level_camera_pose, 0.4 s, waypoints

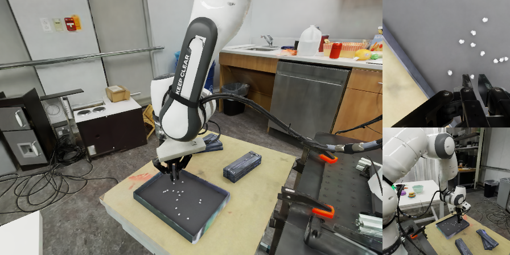R -79 467 527, -1 100 0, -93 -1 -37, 16. Camera 398, -2 47 88, 100 4 0
R480617382499600500407499463016

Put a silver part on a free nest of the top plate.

R479623382500600500406500467016
